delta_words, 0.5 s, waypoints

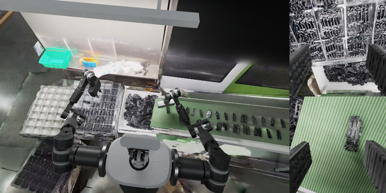R 211 1245 603, 8 97 21, 98 -12 18, 50. L -378 1199 695, 11 99 -5, 20 3 98, 55. Camera 1582, 2 87 49, 100 -2 0

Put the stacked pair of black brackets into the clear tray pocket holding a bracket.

R right 38 down 69 near 6 tipnear 2 cw 7 tipright 3 close 1 L tipaway 0 close 1
